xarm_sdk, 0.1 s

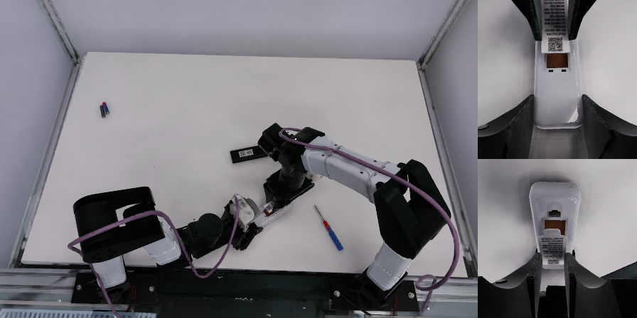R 211 -74 57, 2 2 -100, -80 -60 -3, 24. L 173 -23 19, 54 -78 -31, -82 -57 -1, 46. Camera -163 6 945, 49 1 -87, 2 -100 0
right.set_servo_cartesian([210.8, -73.6, 56.8, -178.4, 0.4, -53.4])
right.set_gripper_position(222)
left.set_servo_cartesian([172.8, -22.7, 18.6, -178.8, -71.7, -56.3])
left.set_gripper_position(428)

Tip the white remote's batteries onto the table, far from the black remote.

right.set_servo_cartesian([208.1, -71.0, 48.7, -178.4, 0.2, -53.4])
right.set_gripper_position(109)
left.set_servo_cartesian([173.7, -20.9, 17.7, -178.1, -71.4, -56.6])
left.set_gripper_position(282)
